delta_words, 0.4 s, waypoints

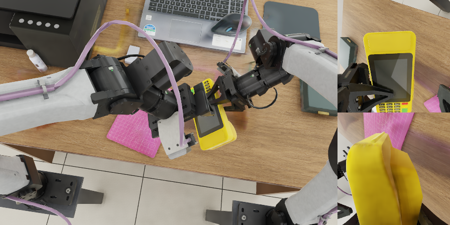R 146 599 245, -72 65 -22, 68 73 -6, 38. L 84 528 178, 66 75 -5, -74 64 -21, 90. Camera 714, 6 94 34, 100 -6 0

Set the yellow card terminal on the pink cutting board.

R right 0 tipaway 0 close 38 L right 31 down 26 away 2 tipnear 1 ccw 2 tipright 1
